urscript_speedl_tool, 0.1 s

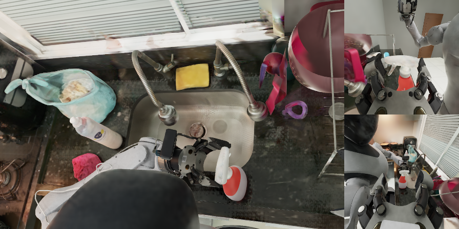R 80 498 66, -96 5 26, 26 0 97, 81. L -119 703 141, 92 -33 -21, -23 -2 -97, 87. Camera 978, -31 88 36, 94 33 0

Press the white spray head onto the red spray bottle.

speedl(in_tool([0.000, 0.000, 0.000, 0.00, 0.00, 0.00]), a=5) # right
rq_move(85) # right
speedl(in_tool([-0.002, 0.001, -0.002, -0.06, -0.23, -0.01]), a=5) # left
rq_move(129) # left
